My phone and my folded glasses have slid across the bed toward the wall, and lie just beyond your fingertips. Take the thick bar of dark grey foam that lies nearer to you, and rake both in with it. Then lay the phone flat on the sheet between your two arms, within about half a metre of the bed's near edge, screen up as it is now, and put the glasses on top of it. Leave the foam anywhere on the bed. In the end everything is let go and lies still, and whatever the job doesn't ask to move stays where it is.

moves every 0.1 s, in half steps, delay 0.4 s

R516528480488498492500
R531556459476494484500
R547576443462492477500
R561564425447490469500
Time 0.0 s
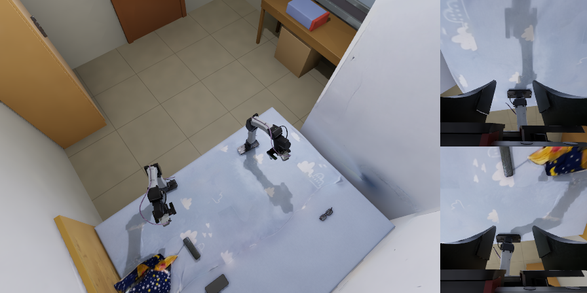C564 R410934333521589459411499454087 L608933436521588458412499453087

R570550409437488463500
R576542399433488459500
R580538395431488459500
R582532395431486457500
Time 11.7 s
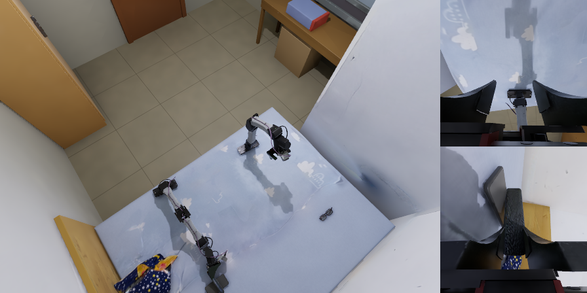C564 R486997234540520411513402484036 L608933436521588458412499453087

R429652581549508537490
R426648589549508537490
R418646601551508539490
R412644612551508539490
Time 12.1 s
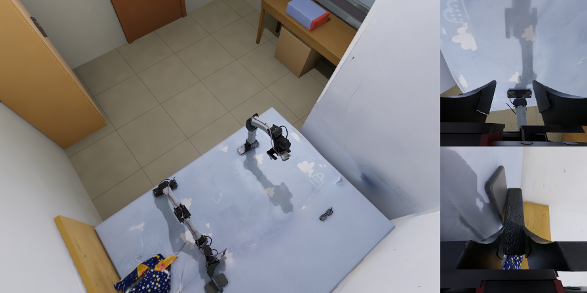C564 R484998238540519410512402485036 L608933436521588458412499453087

R414648606551508539490
R420652595551508539490
R441618559543508533490
R457584535534508525490
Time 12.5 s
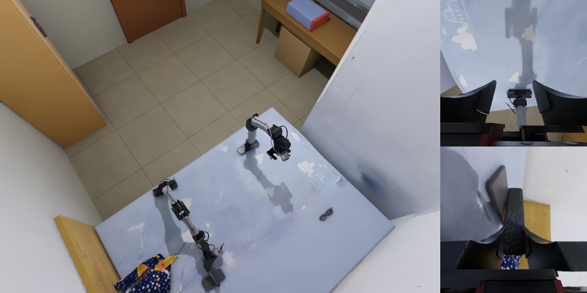C564 R478997249540524411516403481036 L608933436521588458412499453087

R472538513522508518490
R484492496512508510490
R500452476512510510490
R517416456512514510490
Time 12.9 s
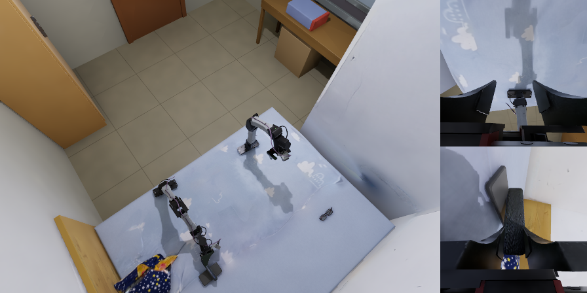C564 R475996255540526412517404479036 L608933436521588458412499453087

R529402443520518516490
R535410443526520520490
R515482470530516521490
R488574500536514527490
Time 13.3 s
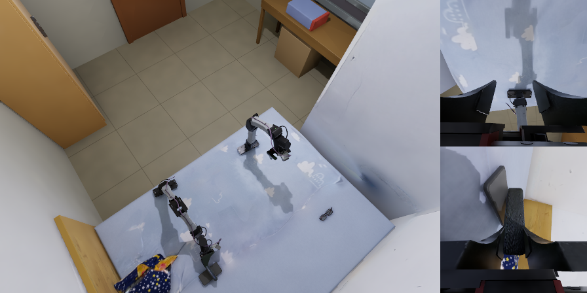C564 R476992252538531413520405475036 L608933436521588458412499453087

R470634517541512531490
R470626513532510525490
R476580506520508518490
R480540502510508510490
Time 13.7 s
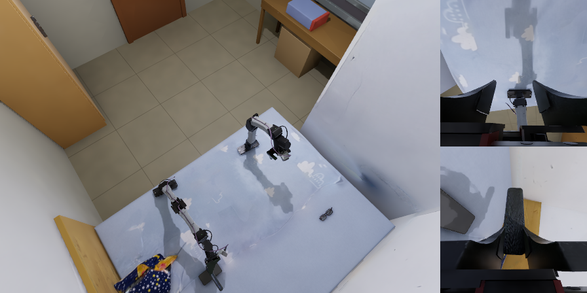C564 R484964242536525410515403479036 L608933436521588458412499453087

R486524500506506506490
R490516498504506504490
R494508496
R498498496
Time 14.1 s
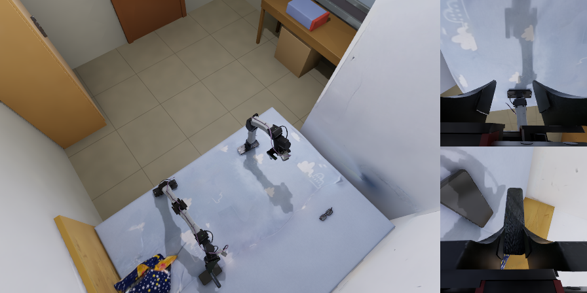C564 R482978245530542414525410465036 L608933436521588458412499453087

R500490498
R500488498
R502488498
R502488498
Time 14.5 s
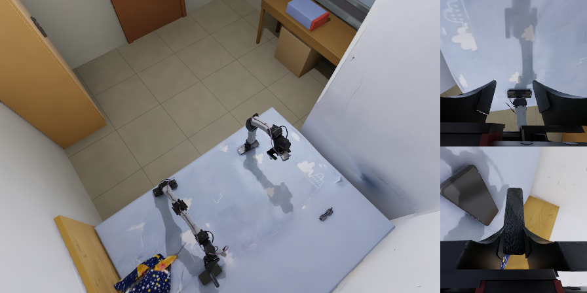C564 R480982245527545415526412461036 L608933436521588458412499453087

R502488498
R502490498
R500494498
R500494498
R500496498
R502496500
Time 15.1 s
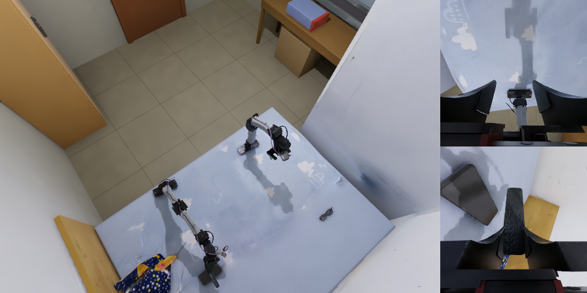C564 R480981245527545415526411462036 L608933436521588458412499453087

R490520506506498504490
R480544514514500508490
R478570520518498510490
R480584524520498512490
R482584524520498510490
R486576520516496508490
R488566518514496508490
R488562518514496508490
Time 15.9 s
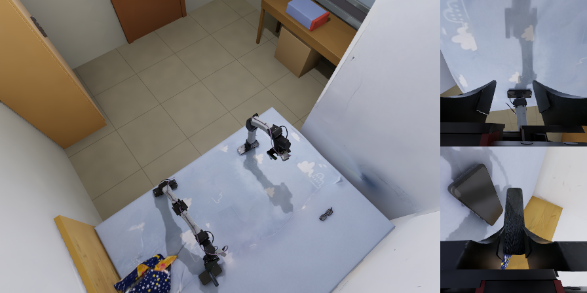C564 R479989247525551417529415457036 L608933436521588458412499453087

R477564532522502514490
R467568547526506520490
R461564561530508521490
R453560573534510525490
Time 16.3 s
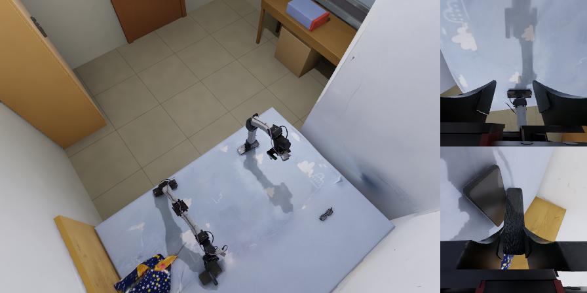C564 R479991247525550417529415457036 L608933436521588458412499453087

R450552587536514527490
R448550599539516529490
R446542611536516527490
R446536619534518525490
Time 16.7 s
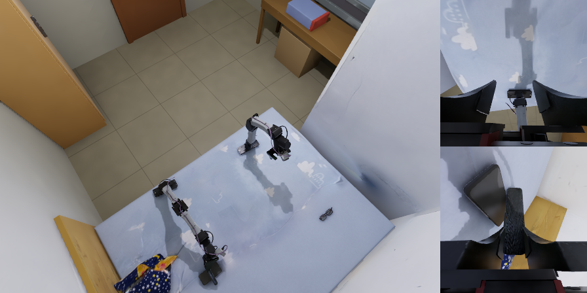C564 R478991249523551417528415456036 L608933436521588458412499453087

R441534641528518521490
R439532655520520518490
R431534675518518516490
R431538681518516516490
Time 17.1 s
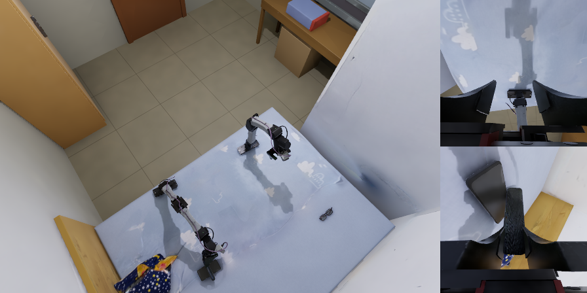C564 R474988258515557419527419448036 L608933436521588458412499453087

R429538683520512516490
R425538681524510518490
R423534679528506517490
R421528679530504519490
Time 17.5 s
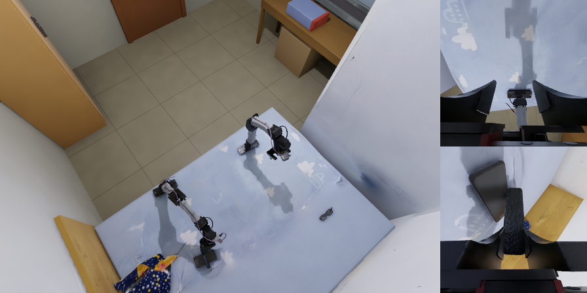C564 R468988281507560420526422443036 L608933436521588458412499453087

R421524665532502519490
R423522651530502519490
R432530629530498519490
R440532609528496517490
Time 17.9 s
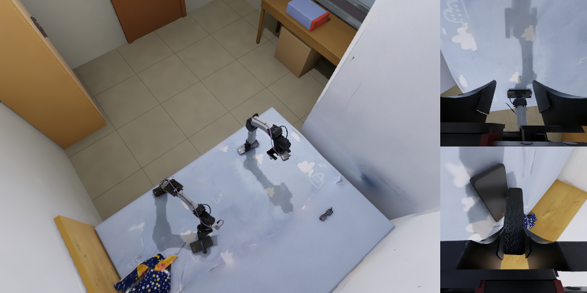C564 R462987304505563423525424439036 L608933436521588458412499453087

R451502565520500514490
R461472535512502512490
R470442513506504508490
R484414496500504504490
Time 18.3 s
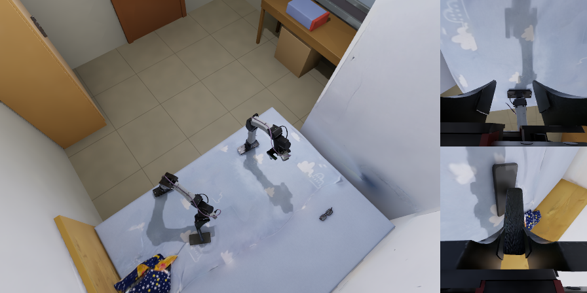C564 R458984320505567426525427436036 L608933436521588458412499453087

R486424496
R478452504
R466484511502502510490
R464496513504502512490
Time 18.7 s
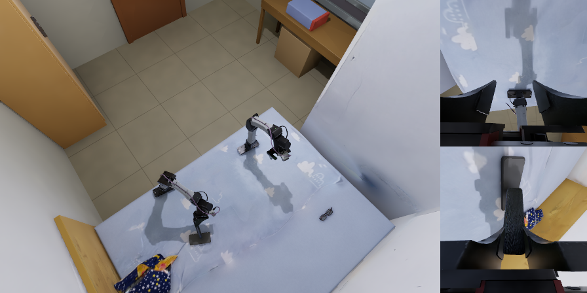C564 R457979322504569428525429434036 L608933436521588458412499453087

R468496511502502510490
R468494509502502510490
R472494509502502508490
R476498506502502508490
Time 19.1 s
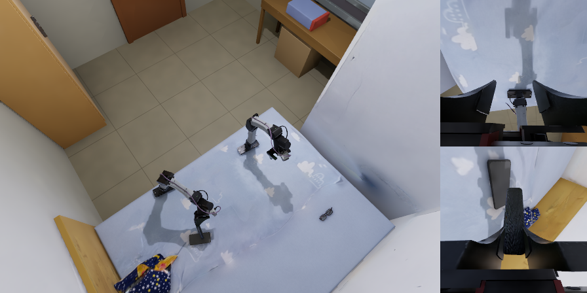C564 R459973321506568427523428435036 L608933436521588458412499453087

R482504504502502508490
R488508502502500506490
R494508502
R498504500
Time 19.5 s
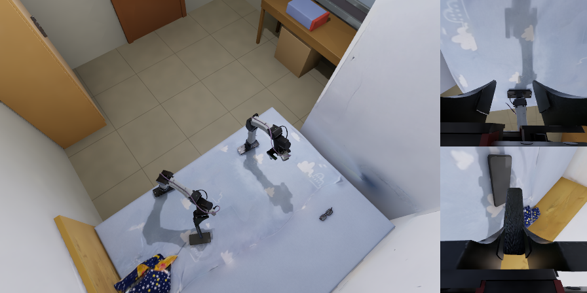C564 R457971322504568427524428434036 L608933436521588458412499453087

hold
hold
hold
hold
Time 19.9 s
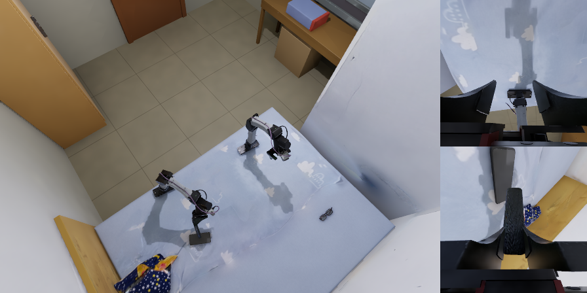C564 R455973323502569428526430434036 L608933436521588458412499453087

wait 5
R530498519496476486490 L476514480486520486500
R557498539492454474490 L453526461471538471500
R585496558489432464490 L433530445457556457500
R619486566487418452490 L437506431443562445500
R639480568487410446490 L446494417435562441500
R643476567485408444490 L450494407433564441500
R647468571485404442490 L450494405433564443500
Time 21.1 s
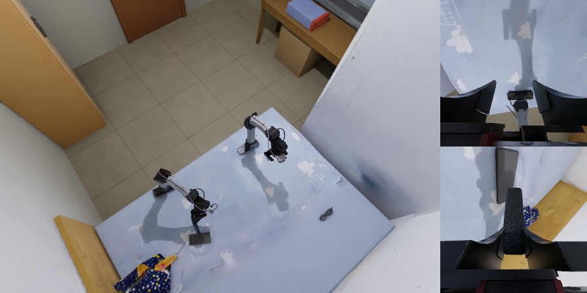C564 R454974326510568427531428437036 L602940434519587454407501463087

R649462577483402440490 L448488405433564443500
R650452585483400438490 L440480405429566443500
R648444591483398436490 L434476407427568443500
R646442593483398434490 L430472411425568443500
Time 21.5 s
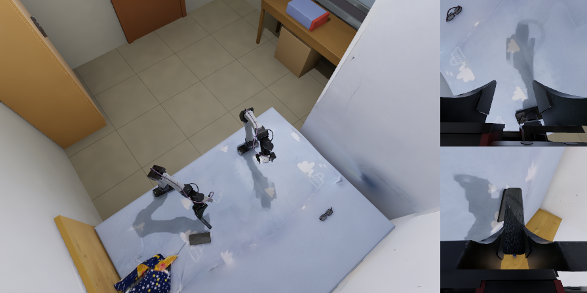C564 R467977337553559439539419455036 L588949426516567427402520497087

R638450598483398436490 L426464413425570443500
R626458600483398438490 L420458415423570443500
R616450604483398438490 L417456417421572443500
R608442606481398436490 L413460422421574443500
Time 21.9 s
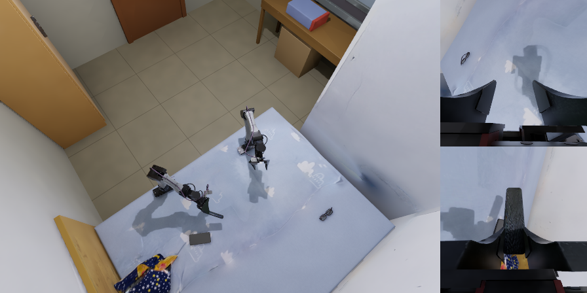C564 R484975347585541467534409475036 L577959416500546411412542521087

R606430606481398434490 L411466428421574443500
R577420581481424442490 L405458434417576443500
R541428559483448456490 L401450440413578444500
R513444544487466470490 L399444444411578444500
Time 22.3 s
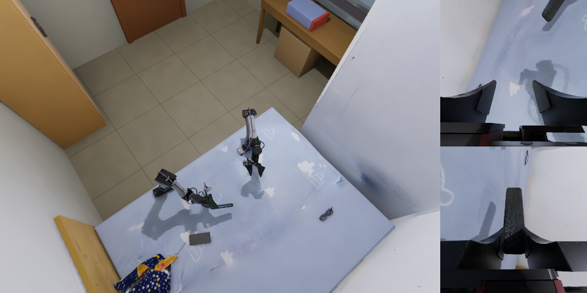C564 R499980358597523505524404488036 L566965406477526406434566535087

R509462530492476480490 L399450452411578446500
R508474522494482486490 L399446450409578446500
R508480516494486488490 L401450450409578446500
R508486512496490490490 L426450473429558459500
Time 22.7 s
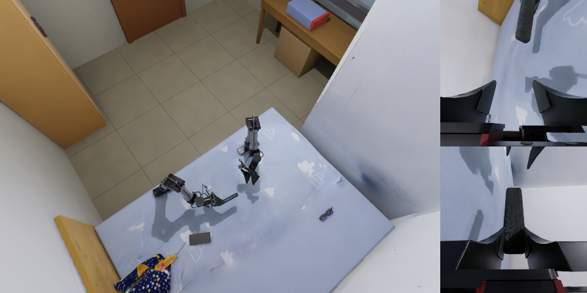C564 R508973365595506530507400497036 L554974395448515416463585538087

R504496508498494494490 L452458495450538475500
R502500504 L472466511468522487500
L482476506478514492500
L486482502486508494500
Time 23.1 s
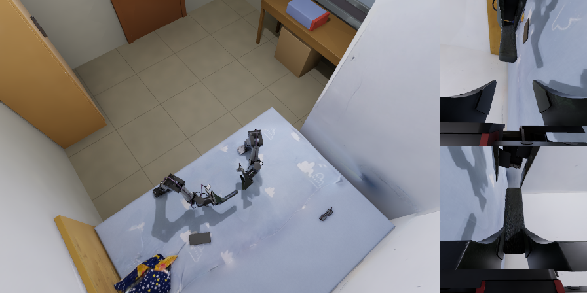C564 R509970367594502535502400499036 L543974387426506433490598520087

L490486498488506496500
R500504498 L492488498492504498500
R500504498 L496492498494502498500
R500504498
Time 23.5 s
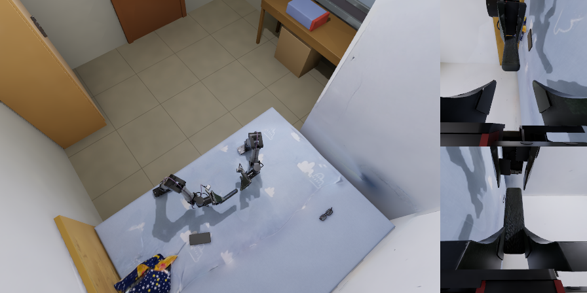C564 R509969368593500537500400500036 L540971387420503441499600506087

R500504498
R500504498
R500504498
R500504498
